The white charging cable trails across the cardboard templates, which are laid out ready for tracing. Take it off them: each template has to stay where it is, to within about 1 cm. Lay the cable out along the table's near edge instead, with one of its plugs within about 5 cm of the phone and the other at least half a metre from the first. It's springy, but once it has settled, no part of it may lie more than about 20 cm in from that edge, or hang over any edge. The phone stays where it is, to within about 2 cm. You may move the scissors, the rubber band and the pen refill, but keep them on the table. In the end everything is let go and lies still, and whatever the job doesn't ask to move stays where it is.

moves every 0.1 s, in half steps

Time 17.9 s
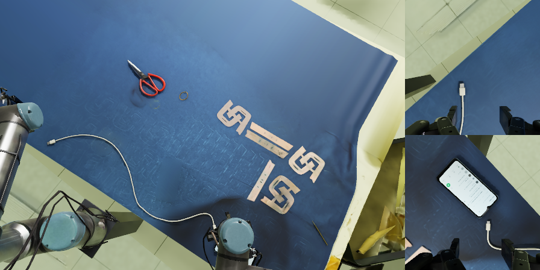C574 R517752235500600500403500476060 L338752333500600500472500596061

hold
hold
hold
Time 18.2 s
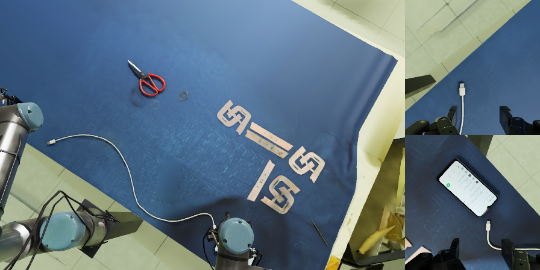C574 R517752235500600500403500476060 L338752333500600500472500596061

done
